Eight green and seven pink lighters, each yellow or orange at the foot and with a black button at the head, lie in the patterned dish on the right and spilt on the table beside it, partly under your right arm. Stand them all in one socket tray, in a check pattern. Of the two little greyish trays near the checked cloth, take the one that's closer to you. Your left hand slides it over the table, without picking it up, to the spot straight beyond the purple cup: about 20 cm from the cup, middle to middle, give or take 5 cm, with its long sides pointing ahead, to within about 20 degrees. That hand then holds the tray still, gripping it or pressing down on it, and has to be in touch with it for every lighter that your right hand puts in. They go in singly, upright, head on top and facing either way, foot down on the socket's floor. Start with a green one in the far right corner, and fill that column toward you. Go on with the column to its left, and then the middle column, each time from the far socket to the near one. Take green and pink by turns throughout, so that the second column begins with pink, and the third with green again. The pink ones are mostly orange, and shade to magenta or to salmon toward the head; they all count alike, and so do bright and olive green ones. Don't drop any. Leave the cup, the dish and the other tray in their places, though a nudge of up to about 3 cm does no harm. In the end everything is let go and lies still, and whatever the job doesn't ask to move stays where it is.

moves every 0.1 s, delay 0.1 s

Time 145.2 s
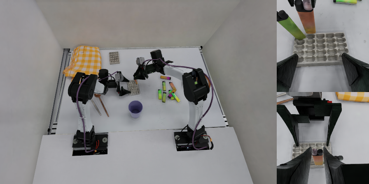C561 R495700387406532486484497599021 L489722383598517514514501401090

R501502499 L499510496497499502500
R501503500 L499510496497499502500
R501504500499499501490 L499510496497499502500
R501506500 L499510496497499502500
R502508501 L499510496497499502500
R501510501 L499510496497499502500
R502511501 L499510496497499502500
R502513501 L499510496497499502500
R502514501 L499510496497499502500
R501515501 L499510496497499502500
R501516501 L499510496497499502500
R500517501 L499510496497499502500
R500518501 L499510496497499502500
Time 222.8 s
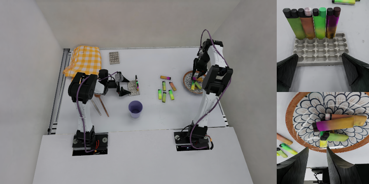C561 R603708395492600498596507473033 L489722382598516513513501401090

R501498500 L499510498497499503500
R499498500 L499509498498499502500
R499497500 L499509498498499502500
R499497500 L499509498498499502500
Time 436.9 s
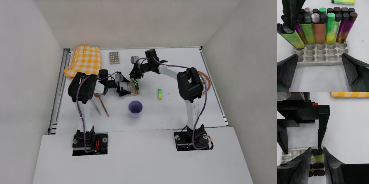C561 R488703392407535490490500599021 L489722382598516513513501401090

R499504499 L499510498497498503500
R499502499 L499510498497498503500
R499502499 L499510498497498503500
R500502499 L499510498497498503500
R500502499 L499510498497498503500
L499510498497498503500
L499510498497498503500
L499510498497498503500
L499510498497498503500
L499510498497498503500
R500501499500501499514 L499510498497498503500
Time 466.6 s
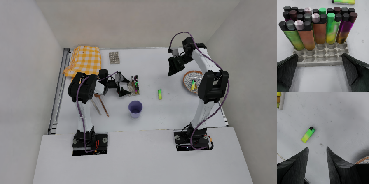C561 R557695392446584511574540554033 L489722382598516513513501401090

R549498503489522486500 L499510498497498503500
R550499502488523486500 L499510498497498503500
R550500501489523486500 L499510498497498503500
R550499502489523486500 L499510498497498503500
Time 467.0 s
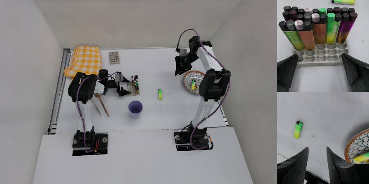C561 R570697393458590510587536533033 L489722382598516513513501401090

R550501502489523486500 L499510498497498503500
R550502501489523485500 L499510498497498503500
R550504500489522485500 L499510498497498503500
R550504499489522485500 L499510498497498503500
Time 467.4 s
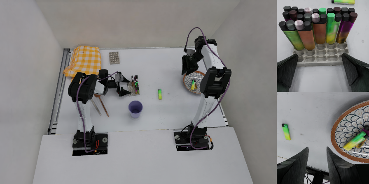C561 R582700395471595507595529509033 L489722382598516513513501401090

R550504499489522485500 L499510498497498503500
R548504499490522485500 L499509498497498503500
R538500497492517487500 L499510498497498503500
R533498496493514489500 L499510498497498503500
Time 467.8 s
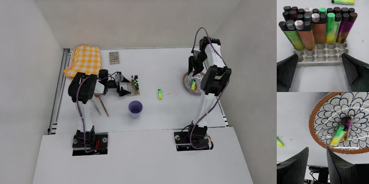C561 R595704396482598501597518487033 L489722382598516513513501401090

R530496497494512489500 L499510498497498503500
R528495498495511490500 L499510498497498503500
R526496497495510491500 L499510498497498503500
R524495495496509492500 L499510498497498503500
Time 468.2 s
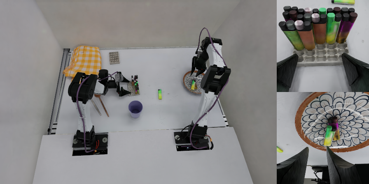C561 R600706397489599497596510475033 L489722382598516513513501401090

R520496495497506493500 L499510498497498503500
R515497496499504494500 L499510498497498503500
R512499497500502495500 L499510498497498503500
R511501497500502496500 L499510498497498503500
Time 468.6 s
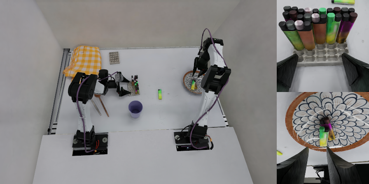C561 R603707396491599494595507470033 L489722382598516513513501401090

R510501498500501496500 L499510498497498503500
R511499499501501496500 L499510498497498503500
R511496500502501496500 L499510498497498503500
R511496499501501496500 L499510498497498503500
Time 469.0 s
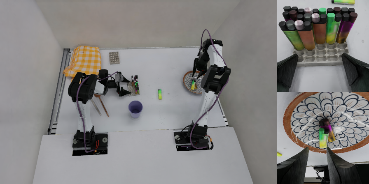C561 R603709396491599493595506469033 L489722382598516513513501401090

R510494499501501496500 L499510498497498503500
R510493499501501496500 L499509498497498503500
R510493499501501496500 L499510498497498503500
R510493499502501496500 L499510498497498503500
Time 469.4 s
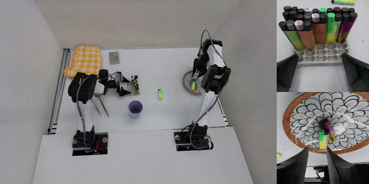C561 R603710396491599493595506469033 L489722382598516513513501401090

R509493500502501496500 L499510498497498503500
R507493500502500497500 L499510498497498503500
R505493500 L499510498497498503500
R502493500 L499510498497498503500
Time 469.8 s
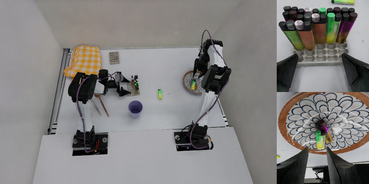C561 R605710395494600493595504469033 L489722382598516513513501401090

R500493501 L499510498497498503500
R499493501 L499510498497498503500
R499494501 L499509498497498503500
R499496500 L499510498497498503500
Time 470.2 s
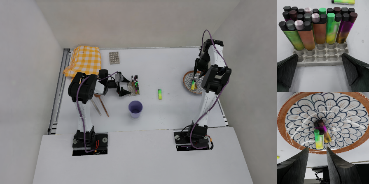C561 R606709396495600494595503469033 L489722382598516513513501401090

L499510498497498503500
L499510498497498503500
R500502500 L499510498497498503500
L499510498497498503500
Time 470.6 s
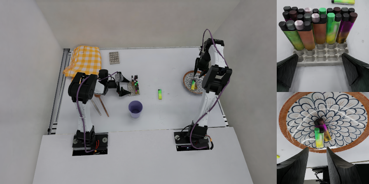C561 R606708396495600495595503469033 L489722382598516513513501401090

L499510498497498503500
L499510498497498503500
L499510498497498503500
L499509498497498503500
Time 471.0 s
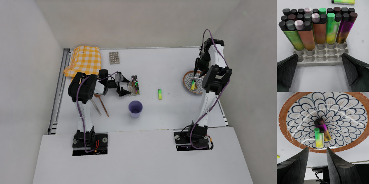C561 R606708396495600495595503469033 L489722382598516513513501401090

L499510498497498503500
L499510498497498503500
L499510498497498503500
R500512501499501499509 L499510498497498503500
R500520501498501498509 L499510498497498503500
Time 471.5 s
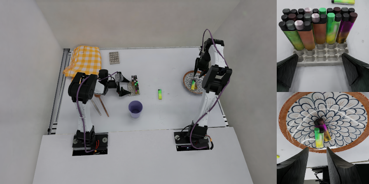C561 R606708396495600495595503469034 L489722382598516513513501401090

R501522501498501498507 L499510498497498503500
R502525500498502498500 L499510498497498503500
R502525501498502498500 L499510498497498503500
R501525500498502498500 L499509498497498503500
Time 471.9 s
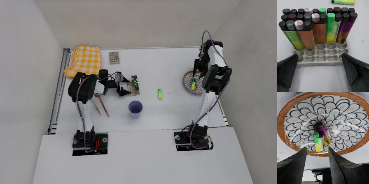C561 R606712396495600495595503469040 L489722382598516513513501401090

R501522500498502498500 L499510498497498503500
R501521500498502498500 L499510498497498503500
R500520499498502498500 L499510498497498503500
R500521499498502498500 L499509498497498503500
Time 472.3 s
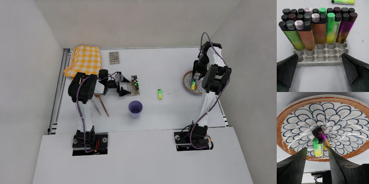C561 R606715396496600495595502469040 L489722382598516513513501401090

R500519498497502498500 L499510498497498503500
R500517499498502498500 L499509498497498503500
R499517499498502499500 L499510498497498503500
R499516498497502499500 L499510498497498503500
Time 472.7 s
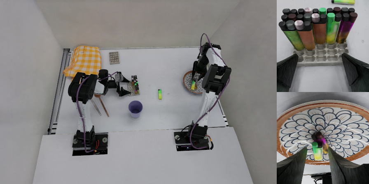C561 R607717396497600495595502469040 L489722382598516513513501401090

R499514497497502499500 L499510498497498503500
R499513497497502499500 L499510498497498503500
R498513497497502499500 L499510498497498503500
R498513497497502499500 L499510498497498503500
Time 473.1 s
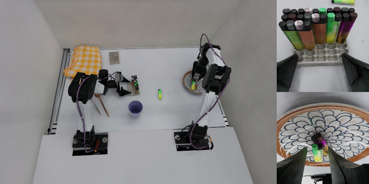C561 R607718397497600496595502469040 L489722382598516513513501401090

R498512496497502499500 L499510498497498503500
R498511497497501499500 L499510498497498503500
R498508498 L499510498497498503500
R498506499 L499510498497498503500
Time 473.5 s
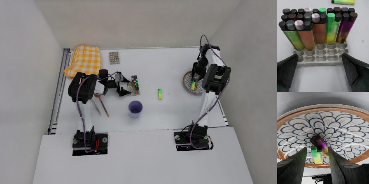C561 R607720396498600494594500467040 L489722382598516513513501401090

R498502500 L499510498497498503500
L499509498497498503500
L499510498497498503500
L499510498497498503500
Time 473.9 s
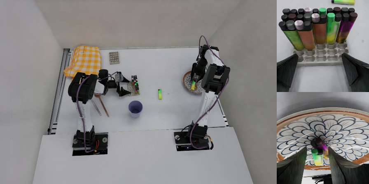C561 R606721396498600493595500467040 L489722382598516513513501401090

L499509498497498503500
R500499500500500500468 L499510498497498503500
R500499500500500500468 L499510498497498503500
R500499500500500500475 L499510498497498503500
R500499500500500501488 L499510498497498503500
